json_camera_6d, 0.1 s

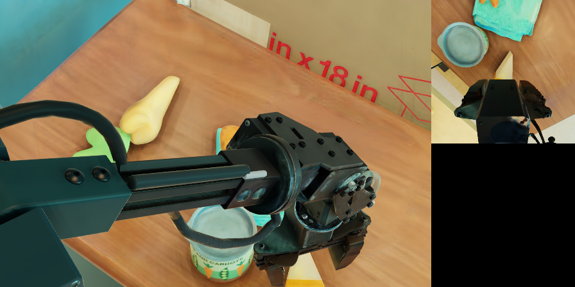R 80 104 572, 1 56 83, 96 -24 15, 51. Camera 606, 0 -56 -83
{"arm": {"position": [0.080, 0.104, 0.572], "rotation": [-0.284, -0.792, 0.541, 0.959, -0.238, 0.155], "gripper": 0.051}}

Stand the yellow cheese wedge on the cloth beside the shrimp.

{"arm": {"position": [0.080, 0.112, 0.578], "rotation": [-0.286, -0.789, 0.543, 0.958, -0.233, 0.167], "gripper": 0.051}}
